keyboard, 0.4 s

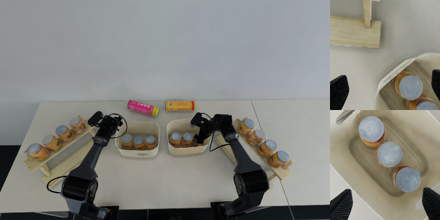R 195 871 446, -28 94 20, 59 0 81, 83. L -278 856 447, -25 92 31, 59 -10 80, 93. Camera 1085, 1 82 57, 100 -1 0

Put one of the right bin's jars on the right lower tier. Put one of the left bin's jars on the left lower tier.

R> a49 f23 w19 k1 q9 l1 L> d38 f30 w16 q6 l3
